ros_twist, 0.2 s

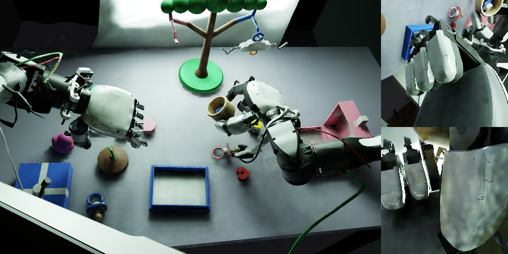R 443 18 86, 35 66 -66, -92 37 -12, 54, tips 13 111 79, 13 31 85, 21 74 13, 40 72 5, 56 71 -7. L 373 279 76, -28 -1 -96, -6 -100 2, 86, tips 20 -125 81, 23 -14 84, 20 -73 15, 36 -72 4, 53 -71 -8. Camera -5 209 702, 54 -14 -83, -9 -99 11

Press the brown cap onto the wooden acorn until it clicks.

right_twist: {linear: {x: 0.000, y: 0.000, z: 0.000}, angular: {x: 0.00, y: 0.00, z: 0.00}}
right_gripper: {position: 0.007}
right_thumb: {thumb_x: 0.000, thumb_y: 0.000, thumb_z: 0.000}
right_index: {index_x: 0.000, index_y: 0.000, index_z: 0.000}
right_middle: {middle_x: 0.000, middle_y: 0.000, middle_z: 0.000}
right_ring: {ring_x: 0.000, ring_y: 0.000, ring_z: 0.000}
right_little: {little_x: 0.000, little_y: 0.000, little_z: 0.000}
left_twist: {linear: {x: -0.005, y: 0.022, z: -0.025}, angular: {x: 0.03, y: -0.07, z: -0.04}}
left_gripper: {position: 0.092}
left_thumb: {thumb_x: 0.000, thumb_y: 0.000, thumb_z: 0.000}
left_index: {index_x: 0.000, index_y: 0.000, index_z: 0.000}
left_middle: {middle_x: 0.000, middle_y: 0.000, middle_z: 0.000}
left_ring: {ring_x: 0.000, ring_y: 0.000, ring_z: 0.000}
left_little: {little_x: 0.000, little_y: 0.000, little_z: 0.000}
